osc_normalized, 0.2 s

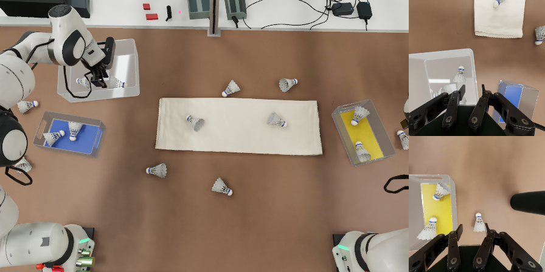R 463 -764 134, 8 -10 -99, 25 -96 12, 62. L 625 441 154, -12 -5 -99, -99 -4 12, 48. Camera 11 14 1241, 33 2 -94, 2 -100 -1

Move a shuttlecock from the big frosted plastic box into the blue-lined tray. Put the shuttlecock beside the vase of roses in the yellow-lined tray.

[0.008, -0.038, -0.086, -0.032, 0.010, 0.020, -0.40, 0.102, -0.101, -0.099, 0.000, 0.028, -0.060, -0.08]
